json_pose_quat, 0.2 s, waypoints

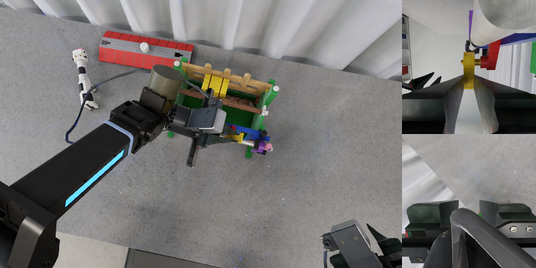R 290 -316 258, 64 -12 -76, -52 66 -54, 34. L 435 -67 204, -7 -96 -28, 100 -7 0, 12. Camera 311 -16 768, 21 3 -98, 18 -98 1
{"right": {"position": [0.290, -0.316, 0.258], "rotation": [0.291, -0.363, 0.864, -0.193], "gripper": 0.034}, "left": {"position": [0.435, -0.067, 0.204], "rotation": [0.406, 0.587, 0.546, -0.439], "gripper": 0.012}}

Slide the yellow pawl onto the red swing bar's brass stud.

{"right": {"rotation": [0.291, -0.362, 0.864, -0.192], "gripper": 0.035}, "left": {"position": [0.441, -0.067, 0.204], "rotation": [0.407, 0.587, 0.545, -0.439], "gripper": 0.000}}
